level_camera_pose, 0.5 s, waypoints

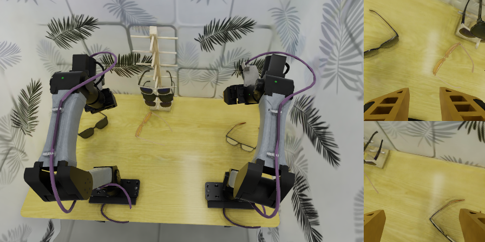R 200 604 475, -26 78 57, 96 16 22, 74. L -276 625 443, 2 93 37, 95 -13 27, 28. Camera 871, 0 86 52, 100 0 0
R550651369474578557596516522074 L431656361502593537595487527028

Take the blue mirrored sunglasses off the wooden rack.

R537656378439549562578519560058 L434663357499592538559470575000
